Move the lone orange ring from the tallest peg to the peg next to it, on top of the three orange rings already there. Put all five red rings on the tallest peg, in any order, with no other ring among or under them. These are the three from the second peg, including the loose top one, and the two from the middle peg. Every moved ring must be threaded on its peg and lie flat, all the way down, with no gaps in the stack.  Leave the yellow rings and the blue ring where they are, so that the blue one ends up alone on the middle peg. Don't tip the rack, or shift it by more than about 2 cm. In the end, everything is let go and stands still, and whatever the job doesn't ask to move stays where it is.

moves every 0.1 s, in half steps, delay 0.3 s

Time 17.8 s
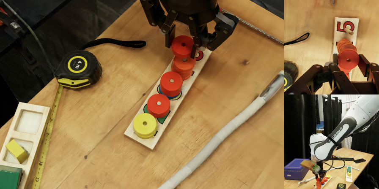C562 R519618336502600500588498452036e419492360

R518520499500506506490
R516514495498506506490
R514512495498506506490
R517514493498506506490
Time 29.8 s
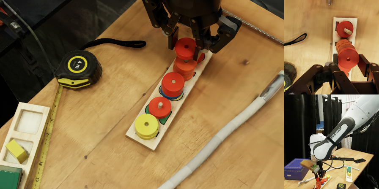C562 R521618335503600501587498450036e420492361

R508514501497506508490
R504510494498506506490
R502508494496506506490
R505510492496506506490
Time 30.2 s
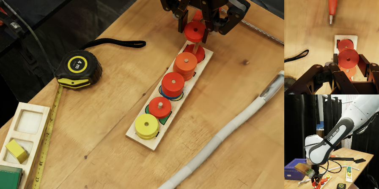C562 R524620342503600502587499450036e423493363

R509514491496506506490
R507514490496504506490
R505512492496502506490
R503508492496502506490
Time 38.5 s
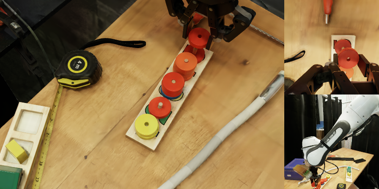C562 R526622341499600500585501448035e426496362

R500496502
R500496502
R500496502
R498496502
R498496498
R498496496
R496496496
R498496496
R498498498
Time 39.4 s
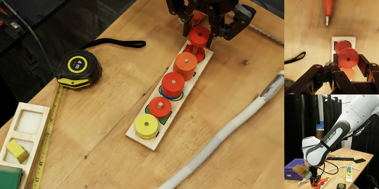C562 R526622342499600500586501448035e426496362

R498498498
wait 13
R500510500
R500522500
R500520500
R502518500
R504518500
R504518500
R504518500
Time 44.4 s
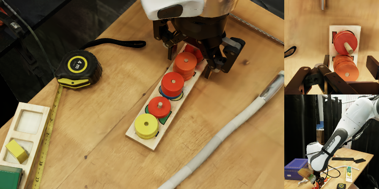C562 R522634333499600499585500448063e430499359

R451498450
R469494484
R482492503
R487490511
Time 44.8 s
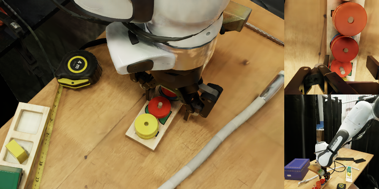C562 R513636316499600498586500449063e428499354

R487490513
R487490513
R487490513
R489490511
R493492510
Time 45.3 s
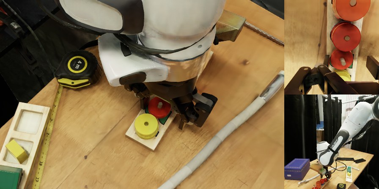C562 R512637314499600498586500450063e427499353

R496494506
hold
hold
hold
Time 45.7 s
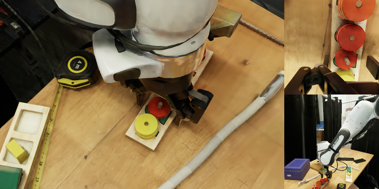C562 R510636315499600499586500449063e426498354

R502502498
R504502498
R504502500
R504502500
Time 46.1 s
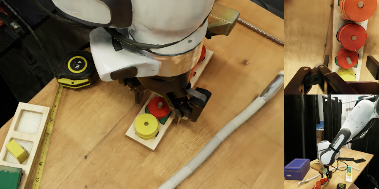C562 R510635315500600500586500449063e425498354

R504502498
R502502498
R502502498
R502500498500500500460
R500498500500500500460
R500498500500500500460
R500498500500500500460
R500498500500500500460
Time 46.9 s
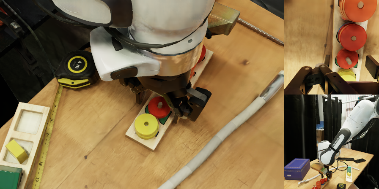C562 R510635315500600500586500449056e425498354

R500498500500500500465
R496492502500500502465
R494488504502500502465
R494470504
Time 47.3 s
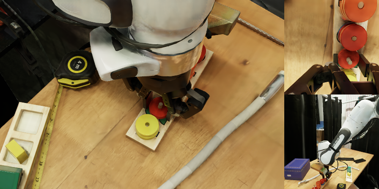C562 R510635315500600500586500449036e425498354

R492452503
R492436503
R488428505
R495428516
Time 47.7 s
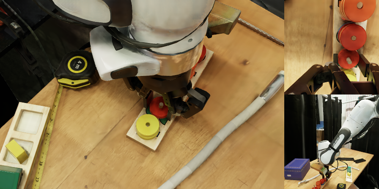C562 R510634315500600500586500449036e424497354

R500432526
R518446553
R533458574500500504490
R545474597
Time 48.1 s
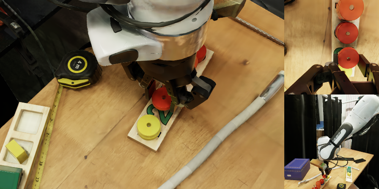C562 R511625315501600500586499449036e421494356

R552486612500504506490
R549496604500506506490
R546504589500506506490
R534514559497506508490
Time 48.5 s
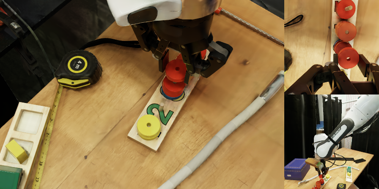C562 R517619326502600500587498452036e420492360

R524520536497506508490
R513520515497506508490
R506516500497506508490
R502510496497506508490
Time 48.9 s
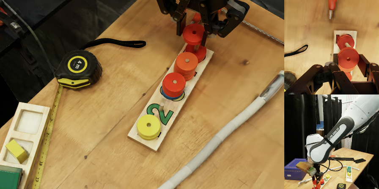C562 R524619341503600501587498452036e422493364

R502506494498506506490
R504510494496506506490
R507514492496506506490
R507514492496504506490
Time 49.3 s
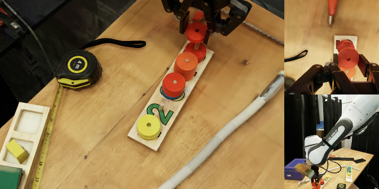C562 R525620342502600502587499451036e424494364

R505510492496502506490
R503508492496502506490
R500504494496502506490
R498504494496502506490
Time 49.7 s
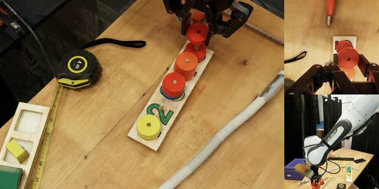C562 R526621342502600502587499450036e425494363

R498504494496502506490
R500504494496502504490
R500502496
hold
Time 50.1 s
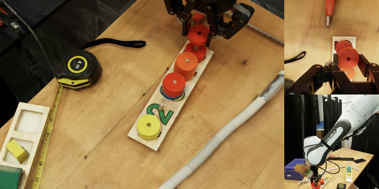C562 R526622342501600502586500450036e426495363

hold
hold
hold
hold
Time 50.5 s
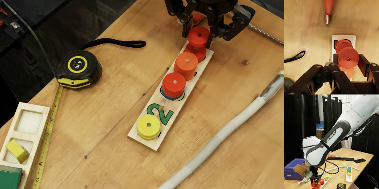C562 R526622341500600500586500449036e426496363

R500512500
R502522500
R502522500
R504518500
R506510498
R506506498
R506502498
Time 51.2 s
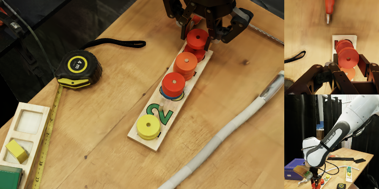C562 R525624341499600500586501449036e427496363

R506500498
hold
hold
hold
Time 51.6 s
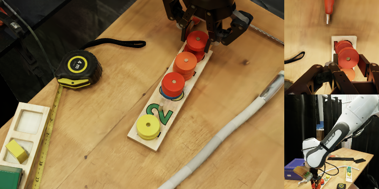C562 R526625341499600500586501449036e428497363

hold
hold
hold
hold
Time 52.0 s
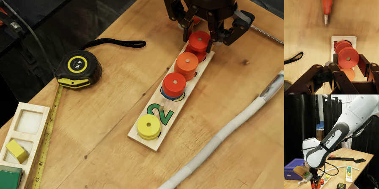C562 R526625341500600500586500449036e428497363

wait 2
R496508502
R496514502
R496522502
R498528500
R500526500
R500520500
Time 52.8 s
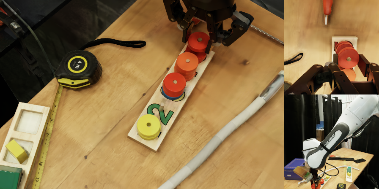C562 R526626341500600500586500449036e428497363

R500512500
R500504500
hold
hold
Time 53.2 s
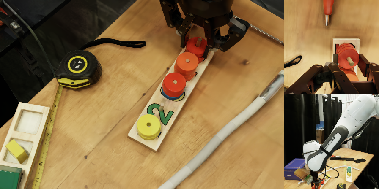C562 R526630341500600500586500449036e430498362

hold
R500498498500500500527
R500498498500500500527
R497498492500500500527
R493498485500500500520
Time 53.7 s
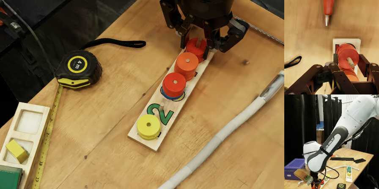C562 R526630341500600500586500449036e430498362

R480500467500498500512
R469500450
R455500427
R444498412502492500500
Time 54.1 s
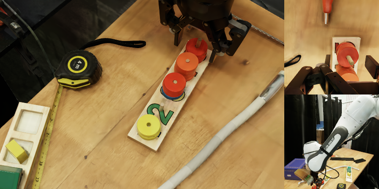C562 R526630340500600500586500449059e430498362

R447494422502492500500
R456492443504492500500
R472488474504494498500
R482488497504494498500
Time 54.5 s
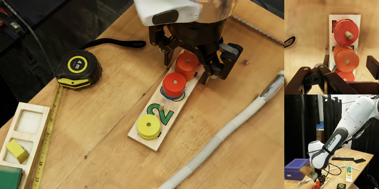C562 R521632329499600499585500448063e429498359

R487488507504494498500
R489488509504494498500
R491488509504494498500
R491488509504494498500
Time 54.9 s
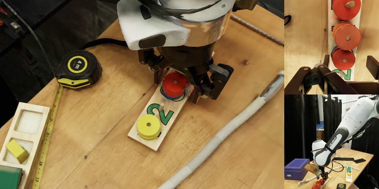C562 R517632323499600498586500449063e428498357

R493488508
R495492508
R498496506
R498500502
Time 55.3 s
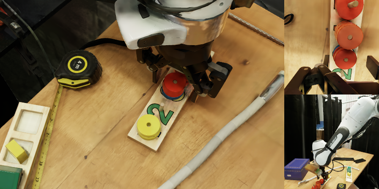C562 R517631323499600498587500450063e427497358

hold
hold
hold
hold
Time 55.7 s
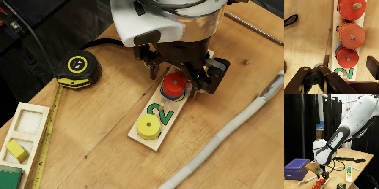C562 R516630324499600500587500451063e426496358

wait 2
R502500500500502500460
R500498500500502500460
R500498500500502500460
R500498500500500500460
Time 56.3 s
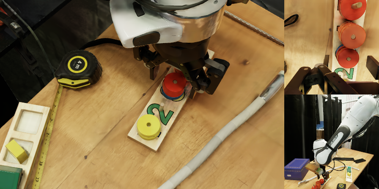C562 R516630324500600500587501451062e426496358

R500498500500500500460
R500498500500500500465
R496492500500500502465
R492486501500500502465
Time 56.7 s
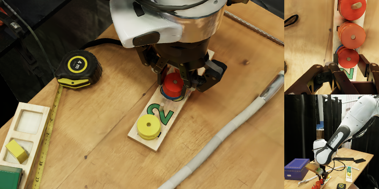C562 R516630324500600500587501451035e426496358

R492462501
R492438501
R495432512
R502434522500502502490
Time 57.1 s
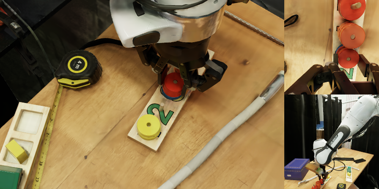C562 R516630324500600500587500451035e425496358

R517452547
R527470568
R536490583502504504490
R544504589500504506490
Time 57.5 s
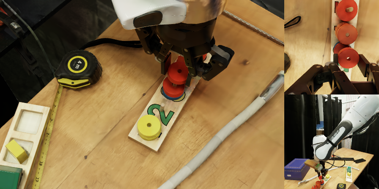C562 R517621325502600500587499451035e422493360

R537512569500506506490
R531518548500506506490
R519518521500506506490
R512516503500504506490
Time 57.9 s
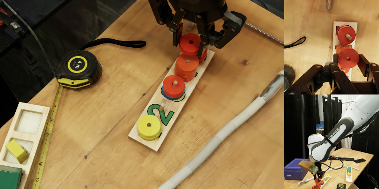C562 R522619337503600500588498452035e422493363

R510512497498504506490
R508508497498504506490
R512510495498504506490
R515514493498504506490
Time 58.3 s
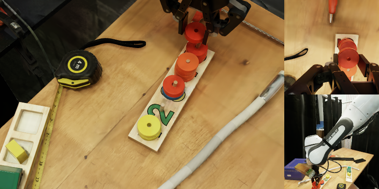C562 R524620342502600501587499452035e424494364

R515514493498504506490
R510512495498502506490
R506510494
R504506496
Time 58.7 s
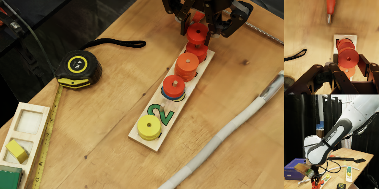C562 R525621341502600501587499451035e425494364

R502504496
R502504496
R502504496
R500504494
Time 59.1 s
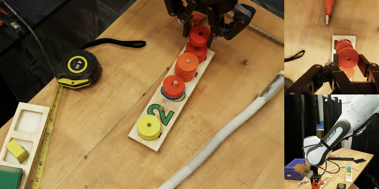C562 R526622341501600501587500451035e426495364

R500504494
R498502496
hold
hold
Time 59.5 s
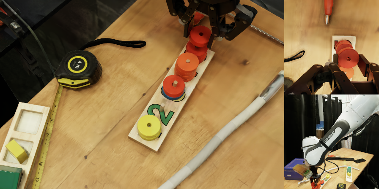C562 R526622341500600501587501450035e427496364

hold
hold
R500510500
R500522500
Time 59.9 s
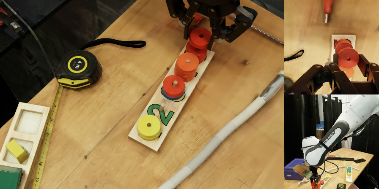C562 R526622341499600500587501450035e427496364

R500522500
R500522500
R500520500
R500520500
R500520500
R500520500
R500520500
R500520500
R500520500
R500520500
R500520500
R500520500
R500520500
R500504502
R498490502
R498490502
R498492502
R498494502
R500496502
R500496502
R500496502
R500496502
R500496502
R500496502
R500496502
R500496502
R500496502
R500496502
R500496502
R498496500
R498496500
R498496500
R498508500
R498520500
R498520500
R500518500
R502512500
R504508500
R504508500
R504508500
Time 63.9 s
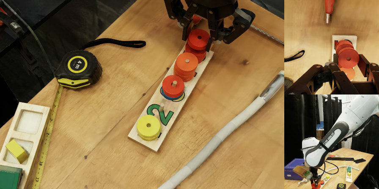C562 R526624341498600500587502450035e428497364

R504508500
R504506500
R502504500
hold
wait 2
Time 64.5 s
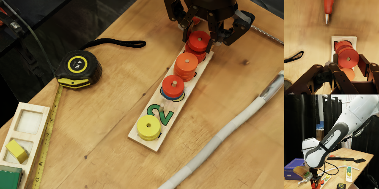C562 R526625341499600500587501450035e428497364

R500504500
R500510500
R500514500
R500516500
R500512500
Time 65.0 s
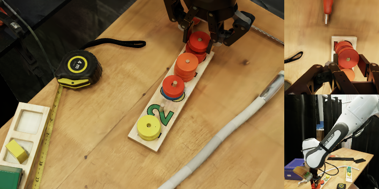C562 R526625341499600500587500450035e428497363

R500508500
hold
hold
R500500500500500500527
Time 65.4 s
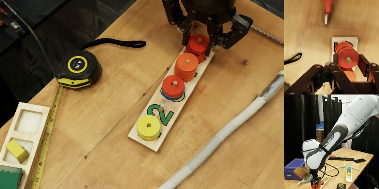C562 R526627341499600500587500450035e429498363

R500500500500500500527
R496502494500500500527
R491504487500500500520
R480510467500500500512
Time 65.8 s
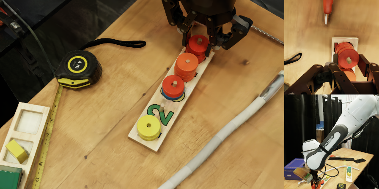C562 R526627341499600500587500450039e429498363

R469516450
R455524429
R446528412
R453524423
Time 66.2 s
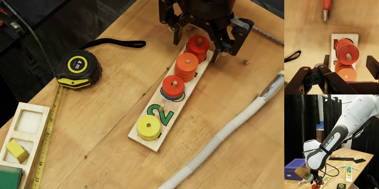C562 R525628338499600499586500449062e429498363

R462518441504494498500
R480510473504494498500
R492504493504494498500
R498500504504496498500
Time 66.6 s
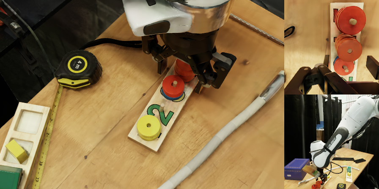C562 R518632326499600498585500448063e428498360

R500500506504496498500
R500500506504496498500
R500500506504496498500
R500498504
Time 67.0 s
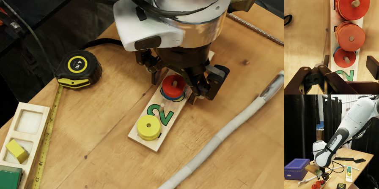C562 R516633323499600498586500448063e428498358

hold
hold
hold
hold
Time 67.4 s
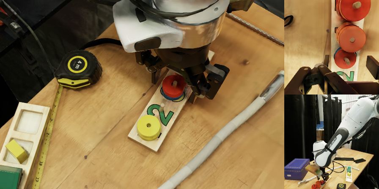C562 R516633323500600499586500449063e428498358

R496498502
R492496505500498500500
R492496505
R492496505
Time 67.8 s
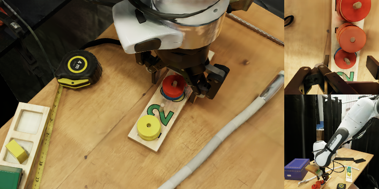C562 R516633323500600500586500450063e428498358

R494494504
R494492502
R496492500
R496492500
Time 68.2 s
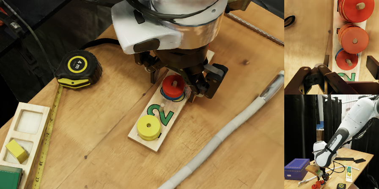C562 R516634324500600500587500450063e428498358

R496492502
R496494502
R496496502
hold
hold
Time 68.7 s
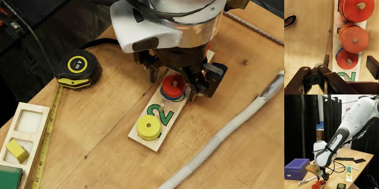C562 R516633324500600500587500451063e427498358

hold
hold
hold
R500500500500500500460
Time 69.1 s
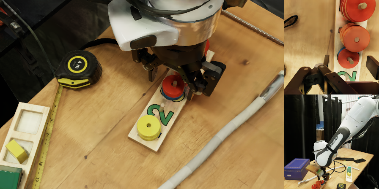C562 R515633324500600500587500451063e427497358

R500498500500500500460
R500498500500500500460
R500498500500500500460
R500498500500500500460
R500498500500500502464
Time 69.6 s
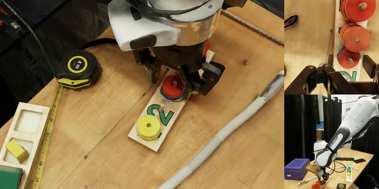C562 R515633324500600500587500451047e427497358

R498492500500500502464
R496486502500500504464
R496470502
R496456502
